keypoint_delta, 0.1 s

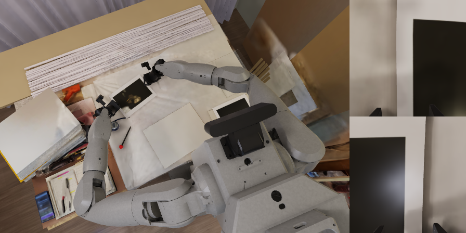R -172 1203 553, -51 86 -9, 68 46 57, 34. L -361 1206 394, 9 85 52, 70 -42 58, 33. Camera 1228, 1 97 26, 100 -1 0

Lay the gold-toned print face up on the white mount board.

R501506499505502503499498498 L501505499500500502500500502
